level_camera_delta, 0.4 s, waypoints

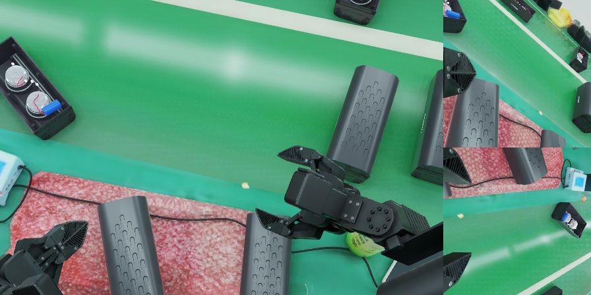R 80 780 220, -57 70 42, 38 -22 90, 90. L -234 809 147, 42 59 69, 46 52 -72, 0. Camera 985, 0 94 33, 100 0 0

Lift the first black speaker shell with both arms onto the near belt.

R450518474499477493500 L490513470498512516500
